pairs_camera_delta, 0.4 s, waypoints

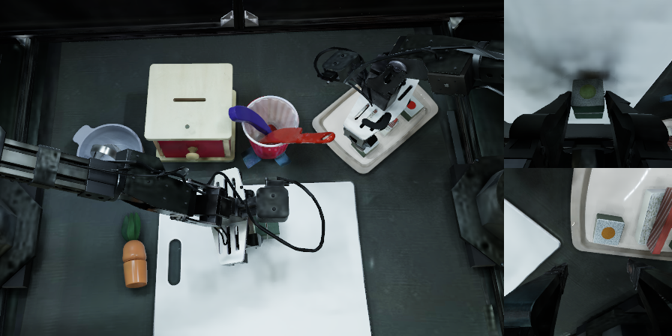R 208 -61 846, 0 41 91, 68 -67 31, 56. L 9 103 850, 51 27 81, -6 -93 35, 36. Camera 866, 0 -35 -94

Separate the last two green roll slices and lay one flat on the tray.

R: position x=-4 y=+51 z=-6 rotation rx=+13.6 ry=-27.8 rz=-2.0 grip=+1 | L: position x=+0 y=+0 z=+0 rotation rx=+0.0 ry=+0.0 rz=+0.0 grip=-11
